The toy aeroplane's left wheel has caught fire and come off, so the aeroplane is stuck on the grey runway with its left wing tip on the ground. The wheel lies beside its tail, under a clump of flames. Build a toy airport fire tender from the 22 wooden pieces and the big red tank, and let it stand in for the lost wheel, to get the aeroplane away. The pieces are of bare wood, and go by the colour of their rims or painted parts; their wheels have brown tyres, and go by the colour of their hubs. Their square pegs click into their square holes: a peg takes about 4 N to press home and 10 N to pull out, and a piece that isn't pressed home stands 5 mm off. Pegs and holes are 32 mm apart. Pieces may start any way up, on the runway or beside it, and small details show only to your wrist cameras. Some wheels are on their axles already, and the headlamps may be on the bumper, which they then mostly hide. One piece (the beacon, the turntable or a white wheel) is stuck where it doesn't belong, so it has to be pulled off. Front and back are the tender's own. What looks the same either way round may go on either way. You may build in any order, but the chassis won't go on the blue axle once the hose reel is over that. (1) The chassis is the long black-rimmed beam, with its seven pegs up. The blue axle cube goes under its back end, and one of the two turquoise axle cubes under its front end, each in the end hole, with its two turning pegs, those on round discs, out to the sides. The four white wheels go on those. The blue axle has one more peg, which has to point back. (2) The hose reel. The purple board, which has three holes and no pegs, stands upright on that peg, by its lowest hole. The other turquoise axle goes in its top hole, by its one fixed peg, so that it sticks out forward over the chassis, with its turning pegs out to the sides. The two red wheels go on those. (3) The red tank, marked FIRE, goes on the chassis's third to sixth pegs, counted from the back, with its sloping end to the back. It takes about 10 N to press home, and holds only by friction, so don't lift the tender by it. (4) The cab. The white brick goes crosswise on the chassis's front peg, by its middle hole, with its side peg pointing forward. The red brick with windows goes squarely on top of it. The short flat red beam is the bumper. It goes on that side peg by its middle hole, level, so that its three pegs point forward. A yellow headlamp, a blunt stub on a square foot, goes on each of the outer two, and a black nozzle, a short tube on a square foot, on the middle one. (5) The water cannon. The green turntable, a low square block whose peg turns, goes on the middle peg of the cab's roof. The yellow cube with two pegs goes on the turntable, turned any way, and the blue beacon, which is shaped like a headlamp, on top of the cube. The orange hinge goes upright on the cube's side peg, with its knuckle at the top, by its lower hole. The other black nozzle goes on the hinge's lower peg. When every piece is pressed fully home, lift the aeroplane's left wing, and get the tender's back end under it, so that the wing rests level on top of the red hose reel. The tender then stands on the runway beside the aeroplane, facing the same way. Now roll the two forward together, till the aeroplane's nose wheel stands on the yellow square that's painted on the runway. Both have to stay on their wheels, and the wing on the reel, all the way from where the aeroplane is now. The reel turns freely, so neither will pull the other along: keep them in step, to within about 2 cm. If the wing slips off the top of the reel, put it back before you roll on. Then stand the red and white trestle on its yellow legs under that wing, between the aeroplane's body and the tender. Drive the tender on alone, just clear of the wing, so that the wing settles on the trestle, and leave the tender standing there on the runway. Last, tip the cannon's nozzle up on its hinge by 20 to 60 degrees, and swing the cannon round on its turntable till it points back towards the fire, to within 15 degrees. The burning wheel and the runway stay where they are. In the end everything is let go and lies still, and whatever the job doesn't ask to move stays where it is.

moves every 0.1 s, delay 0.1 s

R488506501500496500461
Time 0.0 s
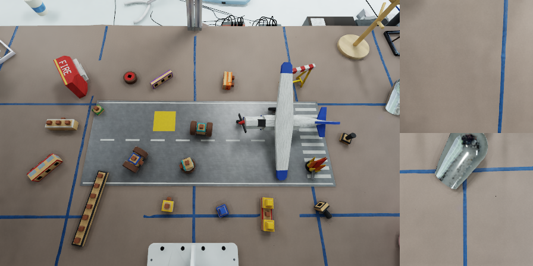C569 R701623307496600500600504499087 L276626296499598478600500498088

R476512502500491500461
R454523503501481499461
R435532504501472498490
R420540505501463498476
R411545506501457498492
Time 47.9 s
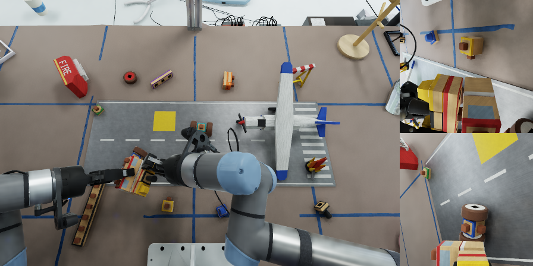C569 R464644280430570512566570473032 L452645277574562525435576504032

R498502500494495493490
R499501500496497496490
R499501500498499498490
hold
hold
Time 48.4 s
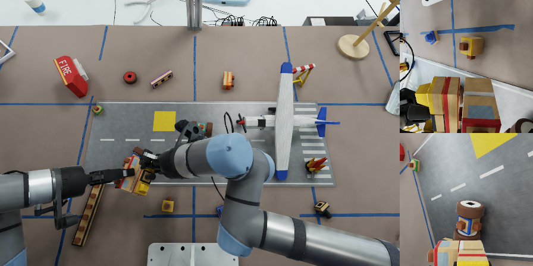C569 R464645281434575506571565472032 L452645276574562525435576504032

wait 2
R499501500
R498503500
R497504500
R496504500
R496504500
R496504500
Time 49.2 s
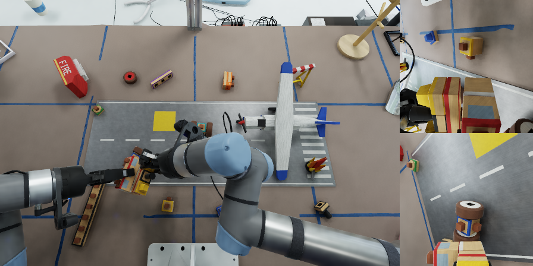C569 R463646281434575506571565471032 L452646276574562524435576504032

R497503499
R498502499
R498501499
R499501499 L502499500
L502498500
L502498500
L502498500
L502498500
L502498500
L502498500
L502498500
L502498500
L502498500
L502498500
L502498500
R499501498502501499490 L502498500
R499501498503502499490 L502498500
R498501498505504498490 L502498500
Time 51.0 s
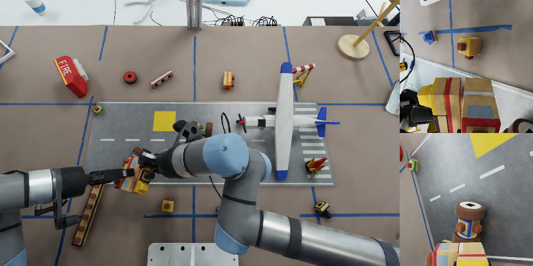C569 R463646281434575507571565471032 L452646277574563524435575504032

R499500497506505498490 L502498500
R499500497505504498490 L502498500
R499500497503503499490 L502498500
R499500497 L502498500
R499500496 L502498500
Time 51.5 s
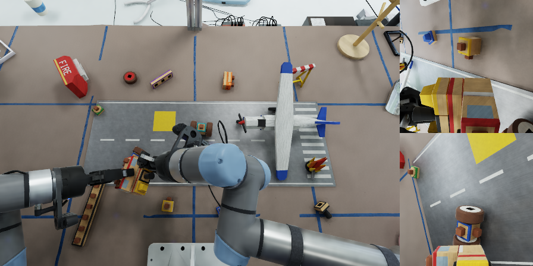C569 R462647282436576513571565471032 L452646277574563524435575504032

R499499496 L502498500
R499499496 L502497500
R499499496 L502497500
R499499496 L502497500
R499499497 L502497500
R499499497 L502497500
R499499497 L502497500
R499499497 L502497500
R499499497 L502498500
R499499497 L502498500
R499499497 L502498500
R500499498500500500516 L502497500
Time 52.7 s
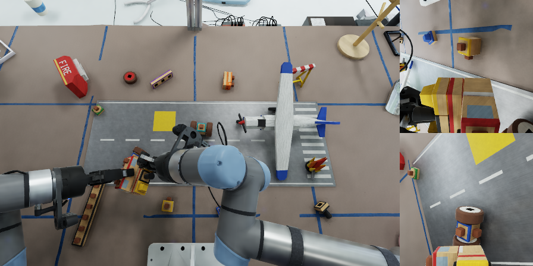C569 R462647281436576514571565471032 L452646276574563524435575504032

R500500500500500500516 L502497500
R510487498500500500516 L502497500
R520476495500500500516 L502498500
R536463493500500500511 L502499500
R549455491
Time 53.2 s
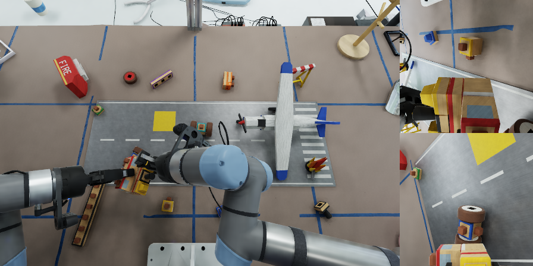C569 R465643281436576514571565471048 L452646276574562524435576504032

R569456491 L501491510496495505490
R585460492 L502483520492490510490
R601469493 L502477530487483516490
R612477495 L501475538484478521490
R618486497 L500477541482474524490
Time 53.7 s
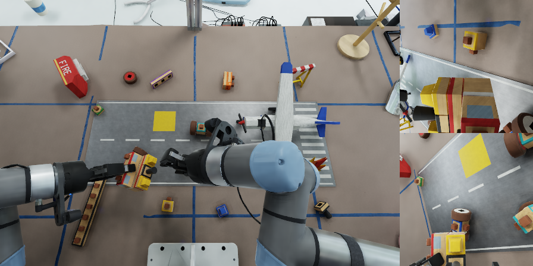C569 R488631279436576514571565471048 L453642281566571526428569492032

R621492498 L499480543482471526490
R616497499 L499484543483469527490
R610499499 L498487542485467528490
R591499499 L498491541487466528490
R573499499 L498494541488465528490
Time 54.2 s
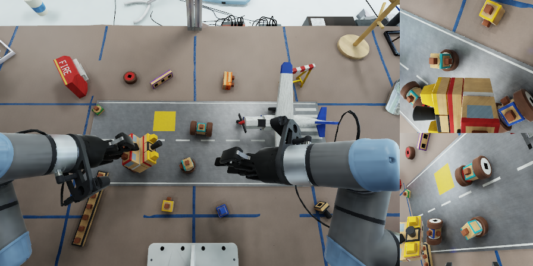C569 R522630279436576514570565471048 L454638294535590527420543458032

R549499499 L498498541491465528490
R530499499 L498501541493464528490
R517499499 L498507541495464528490
R509500498 L498511541497464529490
R504500499 L499518542499465529490
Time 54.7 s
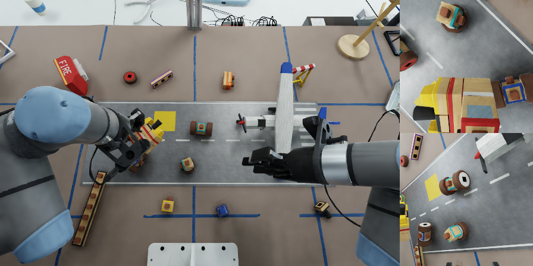C569 R534630279436576514571565471048 L454639306498597524433516428032

L499524543501465529490
R498500499 L500536542502467528490
R497500499 L500545542504470527490
R496500499 L500549533503477521490
R496500499 L499549526503483515490
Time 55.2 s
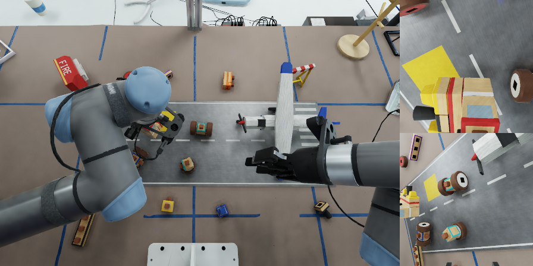C569 R536629279436576514571565471048 L454649318463591518459501409032

R496500500 L500541515502490510490
R496501500 L500533508501494505490
R496500499 L500522504501497503490
R497501499 L500513502
R498501499 L500507501
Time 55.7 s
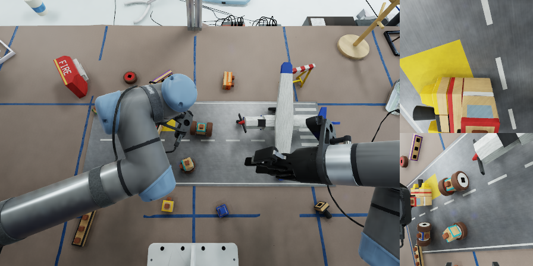C569 R535629279436576514571565471048 L454660322454587516467500406032

R498501499 L500503501
R498501499 L500502501
hold
hold
hold
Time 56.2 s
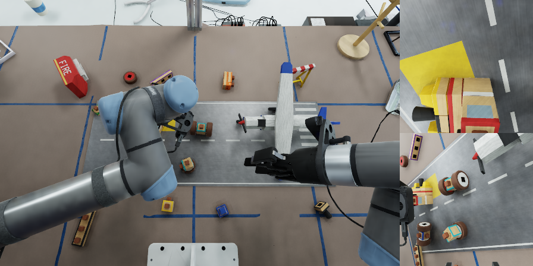C569 R535629279436576514571565471048 L454660322454587516468500405032

hold
hold
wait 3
L500500500500500500517
L500500500500500500517
L506488498500500500517
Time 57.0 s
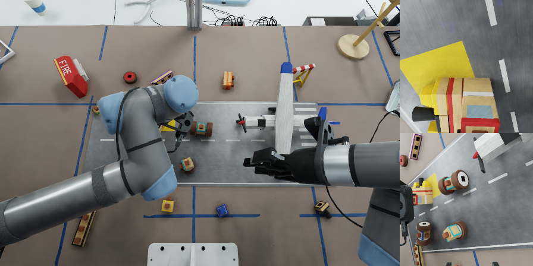C569 R534630279436576514571565471048 L454660322453587516468500405032

L512477496500500500517
L508466496501496498511
L503460498503493495500
L477461505507479487500
L452463514511465480500
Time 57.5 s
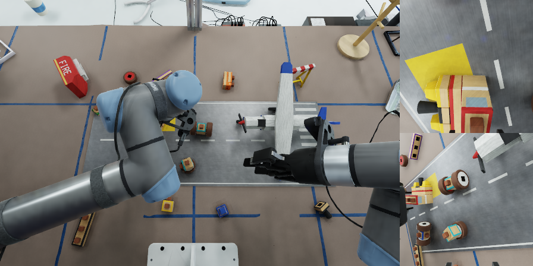C569 R534630278436576514571565471048 L456652321455588516471502404049

L425477520512450473500
L408488526513439468500
L397502528510432467500
L392513529507429467500
L397521528503433471500
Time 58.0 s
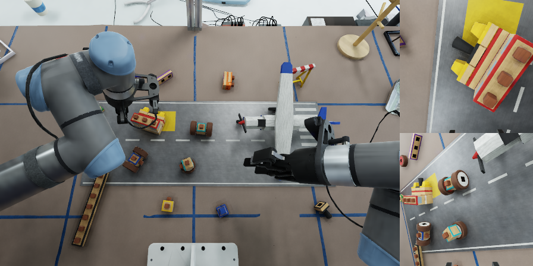C569 R535630279436576514571565471048 L432649328477597507531514406049

L403525526501439474500
L420525521499452481500
L436522516498464486500
L457516510498477491500
L473510506499487495500
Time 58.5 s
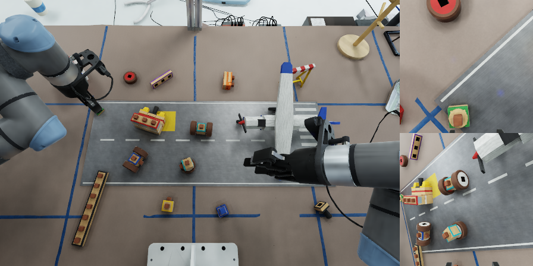C569 R535630279436576514571565471048 L408656335498600500576502435049

L484505503499493497500
L491502502500496499500
L494500501
L496500501
L497500501
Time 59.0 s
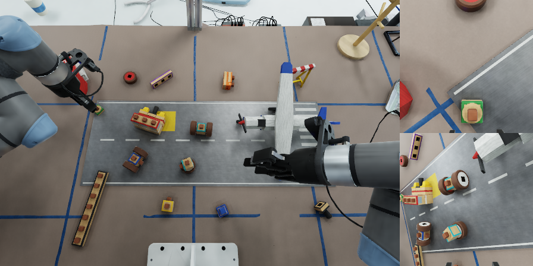C569 R535630279436576514571565471048 L405658336500600500580500440049

L497499501
L497499501
L497499501
L497499501
L497499501
L498499501
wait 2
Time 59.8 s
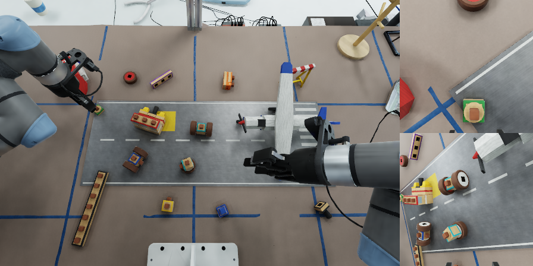C569 R535630279436576514571565471048 L404657336500600500580500441049

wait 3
L503510503
L506519507
L507530508
L509537507
L507537505
L506534502
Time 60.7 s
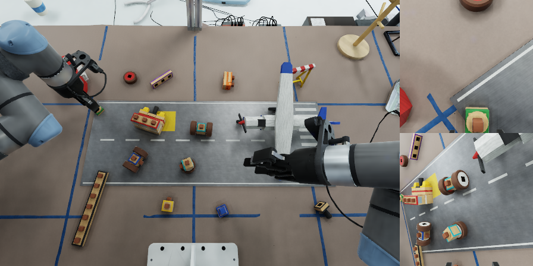C569 R535630279436576514571565471048 L405664338500600500581500441049

L504525501
L503517500
L503510499
L502506499
L502504499499501499460
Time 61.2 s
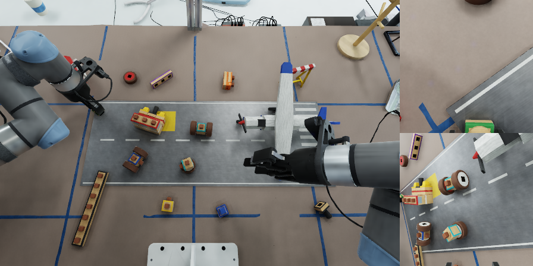C569 R535630279436576514571565471048 L406670339500600500581500441049

L502503499499501499460
L502502499499501499460
L502501499
L502501499500500500467
L502500499500500500469
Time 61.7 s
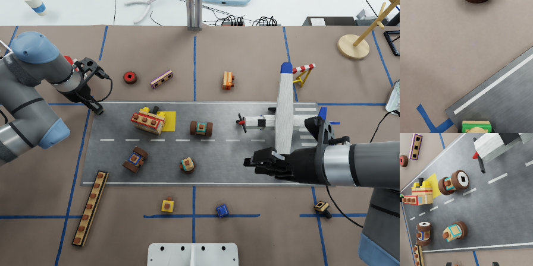C569 R535630279436576514571565471048 L406670338500600500580499440031

L502500499500500500469
L501500499500500500469
L501501499
L501501499
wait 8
L502488499
L504475499500502500490
L518459493502512497490
L532446489503522494490
L552439482508539490490
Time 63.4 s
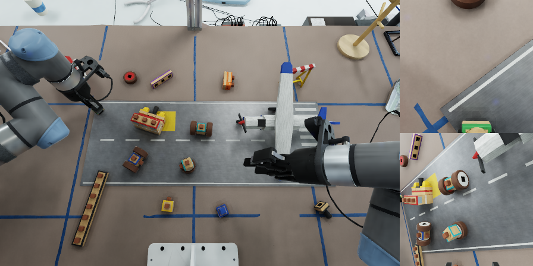C569 R535630279436576514571565471048 L409664337502600500577499436031

L570437476511554487490
L585442470517568486490
L596449465521577485490
L597463465524577487490
L595474466526573488490
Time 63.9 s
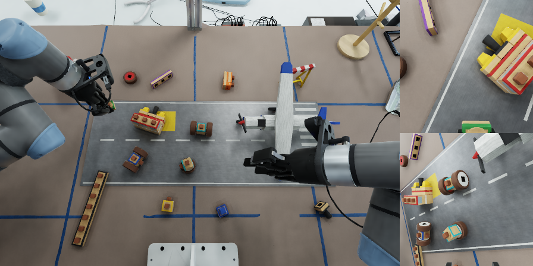C569 R535630279436576514571565471048 L433648329519598509524504403031

L579488471522558491490
L563498477518544493490
L543501484512528496490
L526502491508517498490
L514502495504509499490
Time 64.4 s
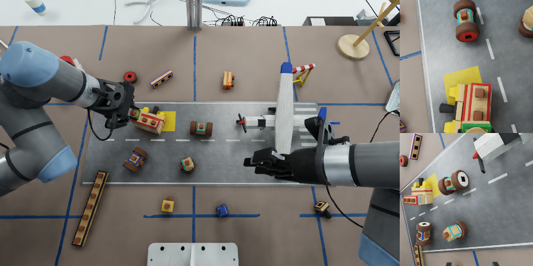C569 R535630279436576514571565471048 L453645322532594514475523406031

L506500498502504499490
L503500499
hold
hold
hold
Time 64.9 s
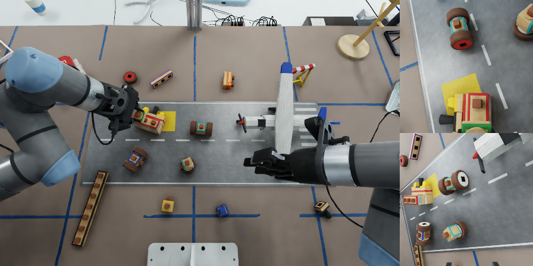C569 R535630279436576514571565471048 L454645321534593515472525407031

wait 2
L499508501
L499515501
L499517501
L500516501
L500513501
L501510500
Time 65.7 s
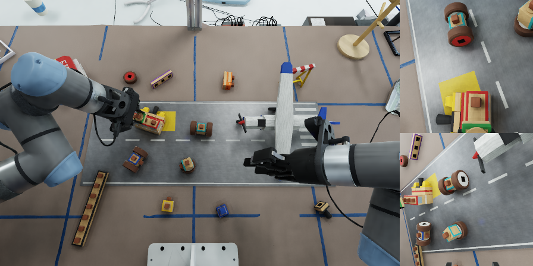C569 R535630279436576514571565471048 L454650321534593515472525407031

L503507501
L505504502
L507502503
L507501503
L506500503497500507490
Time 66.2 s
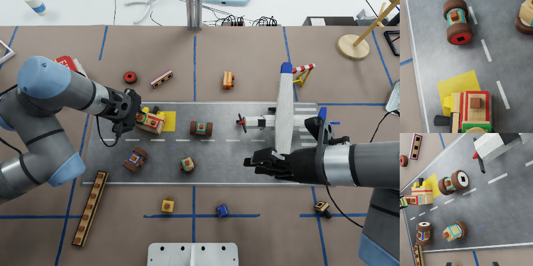C569 R535630279436576514571565471048 L455652322534593515472525407031

L505500502494500514490
L503501501491500520490
L503500500489500524490
L502500500488500524490
L501500500488500523490
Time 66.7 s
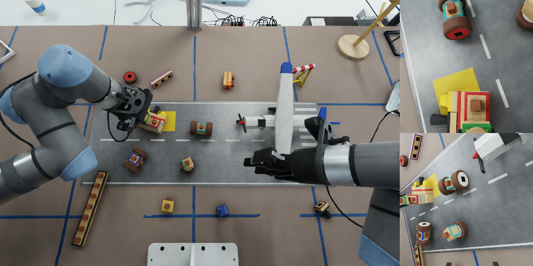C569 R535630279436576514571565471048 L456652322517598508469513406031

L500501500491500518490
L499500499493500513490
L499500500496500508490
L499500500498500505490
hold
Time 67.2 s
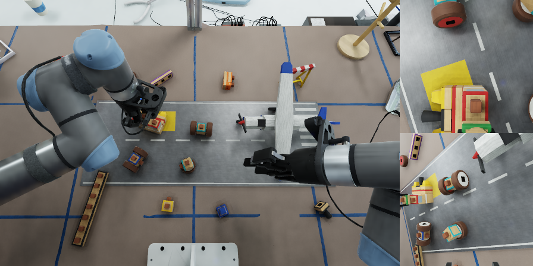C569 R535630279436576514571565471048 L456653322502600500468500405031

hold
hold
hold
hold
hold
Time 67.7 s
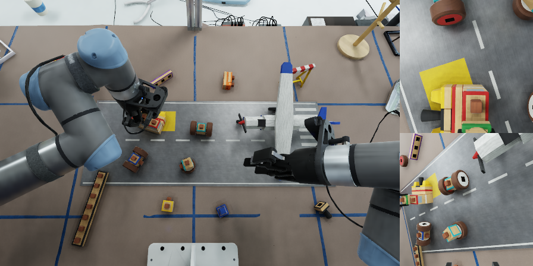C569 R535630279436576514571565471048 L455653322500600499468500405031

hold
L501501500
L500503500
L500505500
L500506500
L500506499
L500506499
L500504499
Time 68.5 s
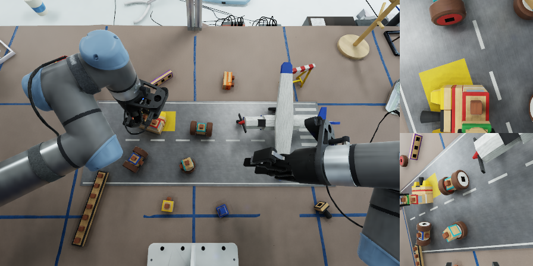C569 R535630279436576514571565471048 L456654322500600499468500405031

L499503500
L499502500
L499502500
L499502500
L499502500
L499502500
L499502500
L499502500
L499502500
L499502500
L498502500
L498502500
L498502499
L498502499
L499501500500500500518
L500500501500500500518
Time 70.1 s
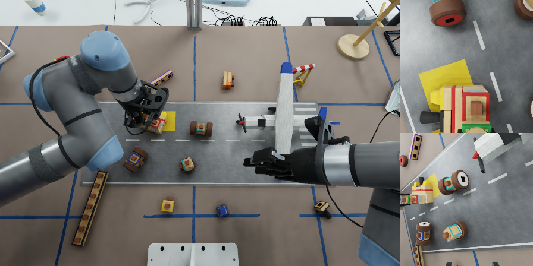C569 R535630279436576514571565471048 L456654322500600500468500405031

R500491512503496497532 L500488501500500500518
R499482524505492495532 L500475501500500500518
R499475549512482488532 L501468494500497500512
R499470570517472482532 L503464489501494500500
R499475589522461476517 L508470468503481499500
